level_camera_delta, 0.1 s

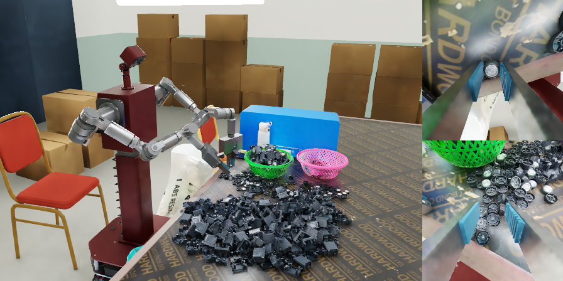R 81 812 1775, 70 71 3, 4 0 -100, 36. L 108 845 1922, 0 100 0, -72 0 -69, 23. Camera 863, 0 34 94, 100 0 0

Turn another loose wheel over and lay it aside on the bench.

R499502500501499500499 L500500500500500500513
